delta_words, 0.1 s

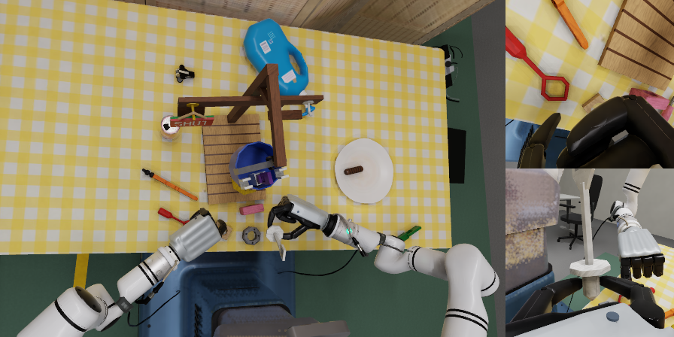R 268 853 -68, -78 13 -61, -62 -10 78, 16, tips -7 80 131, -5 121 138, -14 89 85, -32 88 81, -51 93 79. L 122 960 -62, 32 94 12, 83 -34 45, 67, tips 13 54 135, 15 138 143, 20 86 84, 37 87 77, 56 94 73. Camera 1032, 25 96 10, 97 -25 0

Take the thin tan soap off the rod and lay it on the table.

R close 16t500499500i500500500 L right 1 up 5 near 12 tipaway 7 cw 3 tipleft 3 open 7t500501500i500499500
